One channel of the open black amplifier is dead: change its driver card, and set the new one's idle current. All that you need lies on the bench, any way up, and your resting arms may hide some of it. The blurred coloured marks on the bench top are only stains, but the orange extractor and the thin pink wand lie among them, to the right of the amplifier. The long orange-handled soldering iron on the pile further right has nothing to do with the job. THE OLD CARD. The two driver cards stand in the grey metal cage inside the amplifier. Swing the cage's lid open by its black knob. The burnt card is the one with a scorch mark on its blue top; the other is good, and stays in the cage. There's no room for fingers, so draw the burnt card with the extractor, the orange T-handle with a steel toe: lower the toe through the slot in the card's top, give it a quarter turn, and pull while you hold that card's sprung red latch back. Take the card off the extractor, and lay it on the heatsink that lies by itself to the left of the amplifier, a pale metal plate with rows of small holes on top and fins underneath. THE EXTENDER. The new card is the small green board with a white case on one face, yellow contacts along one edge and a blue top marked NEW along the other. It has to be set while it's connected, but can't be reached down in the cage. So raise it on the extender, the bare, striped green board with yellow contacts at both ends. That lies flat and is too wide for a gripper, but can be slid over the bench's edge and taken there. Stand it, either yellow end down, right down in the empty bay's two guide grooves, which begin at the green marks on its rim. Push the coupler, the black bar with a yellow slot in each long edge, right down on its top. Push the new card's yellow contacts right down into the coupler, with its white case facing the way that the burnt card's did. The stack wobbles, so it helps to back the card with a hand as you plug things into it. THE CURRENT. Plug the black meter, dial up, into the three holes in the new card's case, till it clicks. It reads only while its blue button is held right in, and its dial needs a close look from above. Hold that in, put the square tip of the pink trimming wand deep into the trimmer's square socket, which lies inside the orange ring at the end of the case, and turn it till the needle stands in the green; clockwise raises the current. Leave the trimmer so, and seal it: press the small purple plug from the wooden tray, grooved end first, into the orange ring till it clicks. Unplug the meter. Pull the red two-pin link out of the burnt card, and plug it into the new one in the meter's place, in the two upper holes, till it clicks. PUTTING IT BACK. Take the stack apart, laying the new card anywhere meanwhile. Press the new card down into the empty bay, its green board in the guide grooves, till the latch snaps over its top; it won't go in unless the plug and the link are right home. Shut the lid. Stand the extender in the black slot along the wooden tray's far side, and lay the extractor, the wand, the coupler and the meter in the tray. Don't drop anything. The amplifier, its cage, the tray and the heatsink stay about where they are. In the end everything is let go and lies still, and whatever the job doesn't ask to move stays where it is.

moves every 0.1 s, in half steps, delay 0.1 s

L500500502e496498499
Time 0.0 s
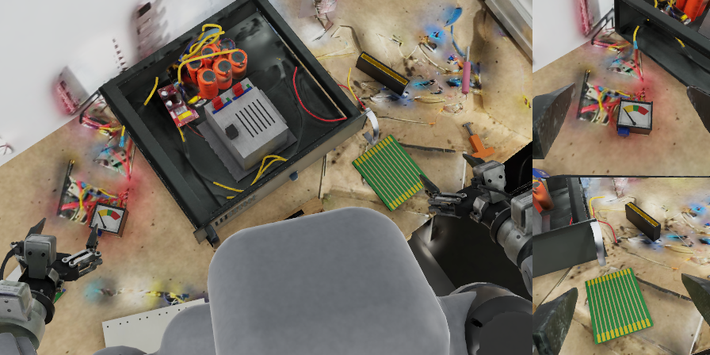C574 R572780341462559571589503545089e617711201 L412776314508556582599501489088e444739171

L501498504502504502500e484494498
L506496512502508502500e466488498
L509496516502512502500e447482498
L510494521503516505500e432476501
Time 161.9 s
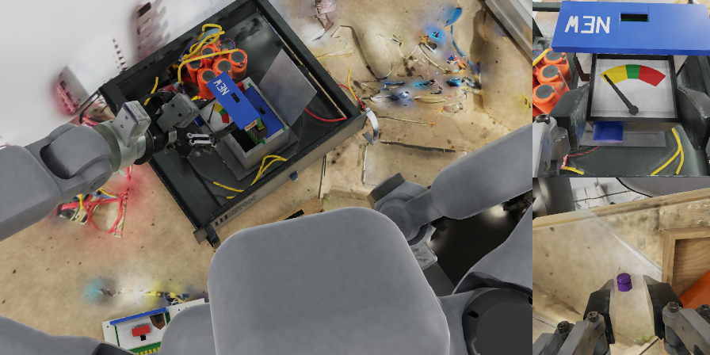C574 R542816316494600507419500441027e610679333 L475773360564560548560500420060e374676272

R489496522474498480500
R489498522474498480500
R491498521474500480500
R492498519474498478500
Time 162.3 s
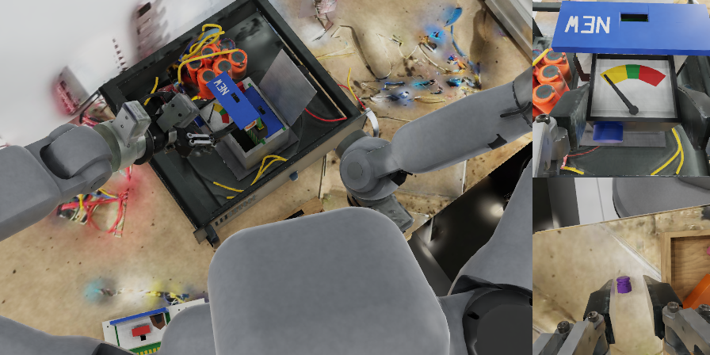C574 R542815317510598485419499441027e597676341 L475773360564560548560500420060e374676272

R493500515474498478500e404492534
R495502515472498477500e399496531
R501504515485500486500
R501506515
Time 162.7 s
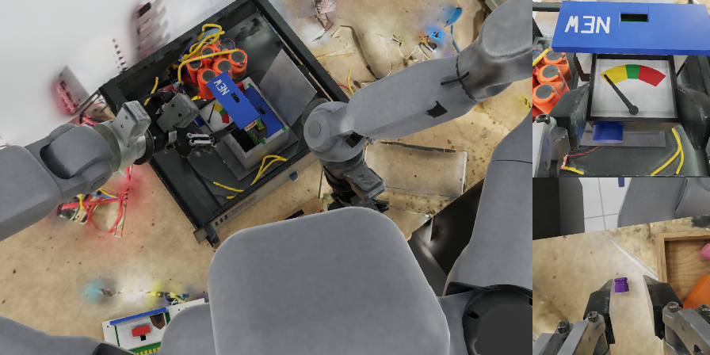C574 R540815318524591467420500440027e581675346 L475773360564560548560500420060e374676272

R504502499
hold
hold
R502512500
R503518503500498500500
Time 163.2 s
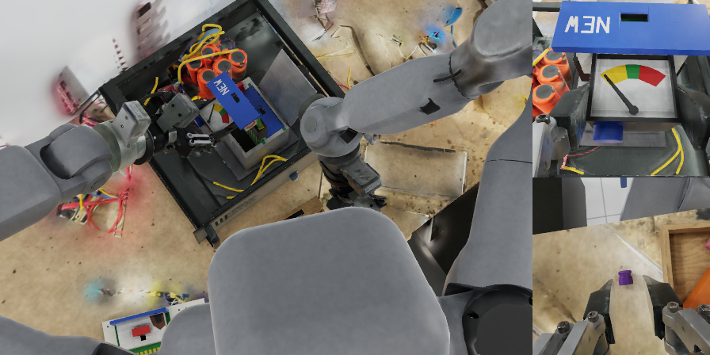C574 R540815319525591466420500441027e578676347 L475773360564560548560500420060e374676272

R503520503
R502516500e476496505
R502514500e470492506
R505512507
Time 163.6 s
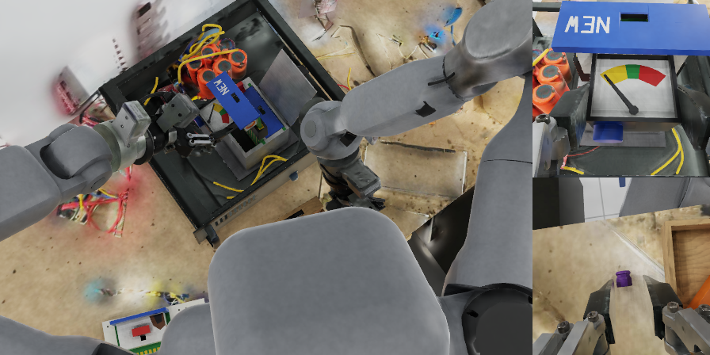C574 R540819319525591466420499440027e576678348 L475773360564560548560500420060e374676272

R503512507
R502514502
R502510500e475492503
Re475486503
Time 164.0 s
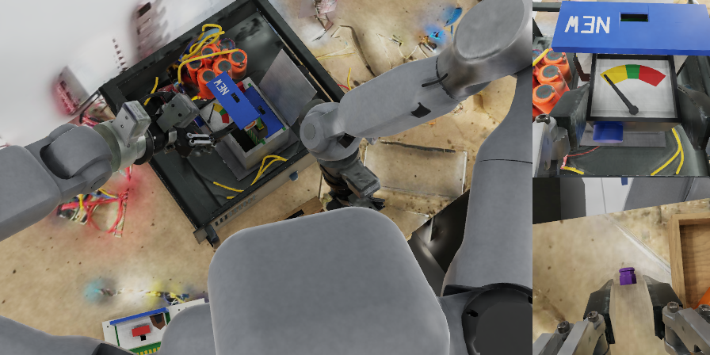C574 R541821320525591466420500440027e574678348 L475773360564560548560500420060e374676272

R503500505
R503500505
R503500505
R503500505
R503500505
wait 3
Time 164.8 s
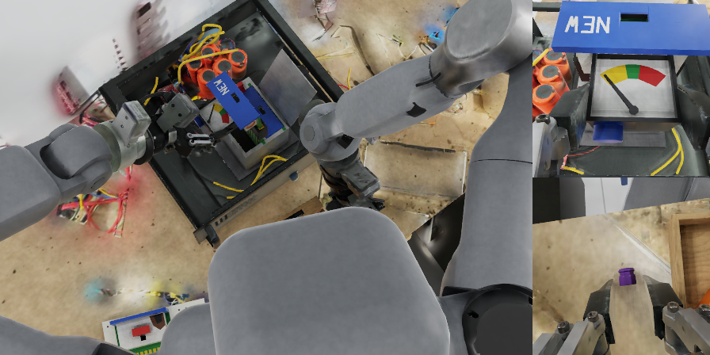C574 R541821320525591466420500440028e571676348 L475773360564560548560500420060e374676272

R500500502500498500473
R500500502500498500473
R500500500500498500482
R498500498500500500489e490494500
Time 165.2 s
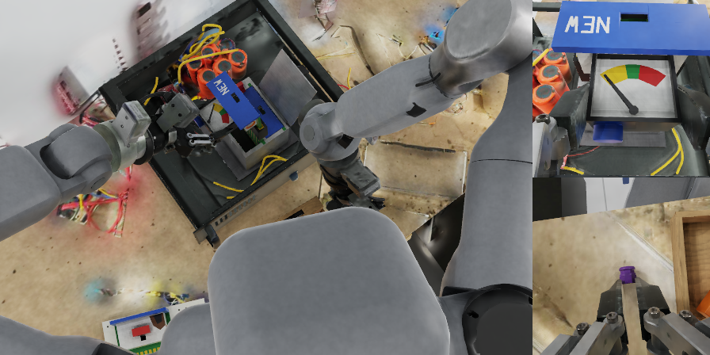C574 R541822320526591467421500439013e571676348 L475773360564560548560500420060e374676272

R498498498498500500489e490494500
R498498498498500500489
hold
R497500495
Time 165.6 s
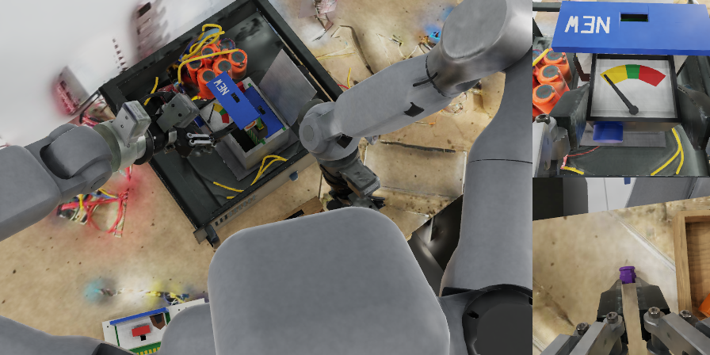C574 R541822321526591467421501439013e570675349 L475773360564560548560500420060e374676272

R497500495
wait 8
R498468502502504500490
R497438505502508500490
R490438516504520501490
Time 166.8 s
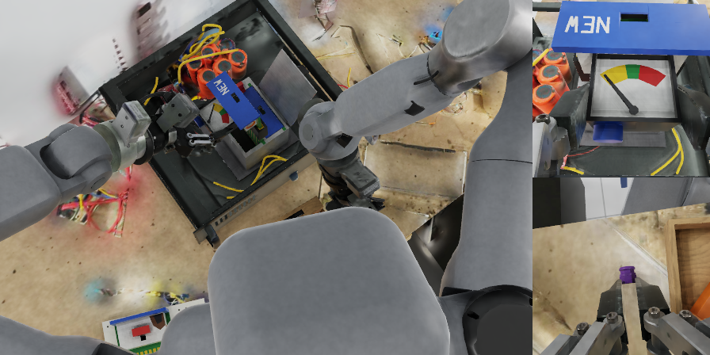C574 R541818319525590465419500441013e570673348 L475773360564560548560500420060e374676272

R484454517504532501490
R485466519504538501490e513456487
R485468519504538499490e513460487
R487470520506536499490
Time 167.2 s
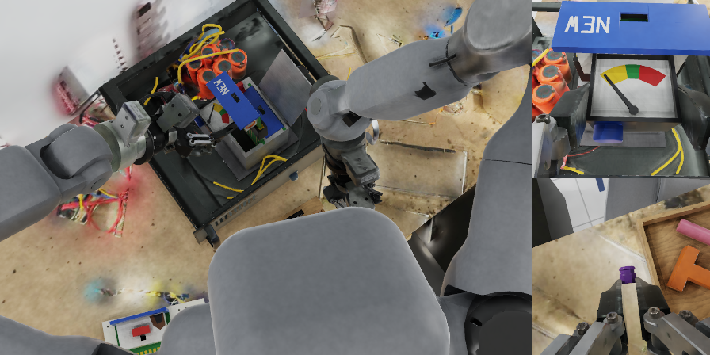C574 R536809321516591462408500461013e574664345 L475773360564560548560500420060e374676272

R486470517506536501490
R486470515504538501490
R486470515504536499490
R486472515504536499490
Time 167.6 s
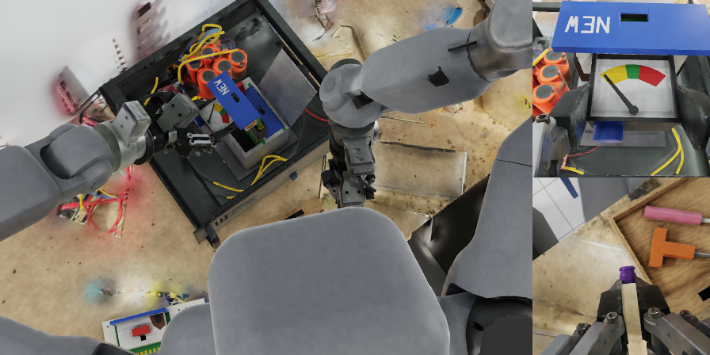C574 R532803324505592461401500487013e579658342 L475773360564560548560500420060e374676272

R484472515504536499490
R486472515504538499490
R485472513504538499490e539486480
R487472513504536499490e539488480
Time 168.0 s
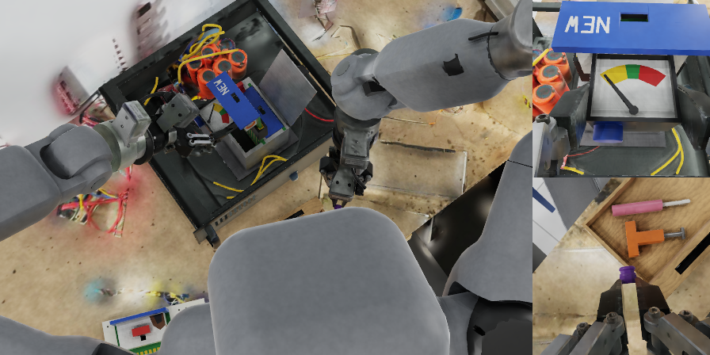C574 R528798326495593463401501515013e583654339 L475773360564560548560500420060e374676272

R481472512504536499490
R481474512504536499490
R481474512504536499490
R481474512504538499490
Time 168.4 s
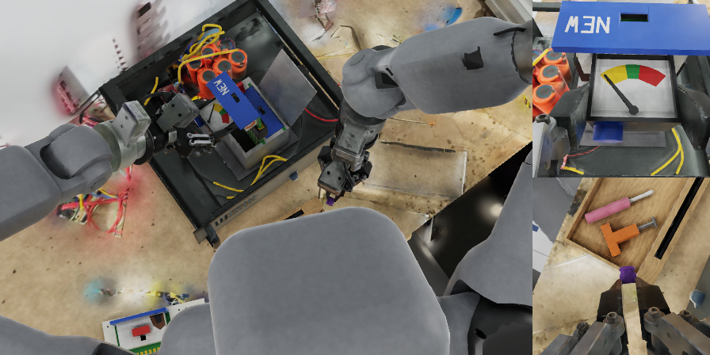C574 R525793329487594468409501541013e589651336 L475773360564560548560500420060e374676272

R481474512504536499490
R481476512502536500490
R481476512502536500490e533500483
R481478512502538500490
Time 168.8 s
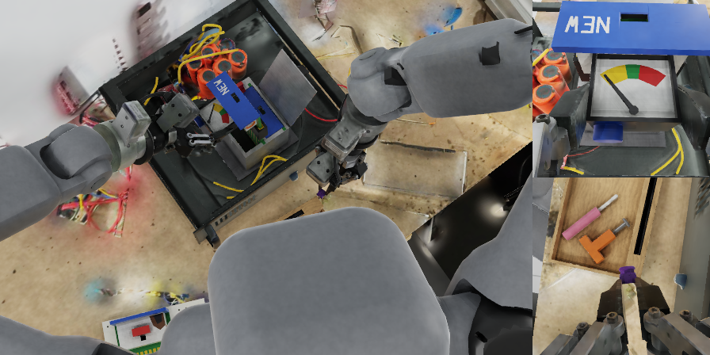C574 R521789331480594474423501564013e594649333 L475773360564560548560500420060e374676272

R477478509502538502490
R479480510502536502490
R479480510502536502490
R479480510502536502490
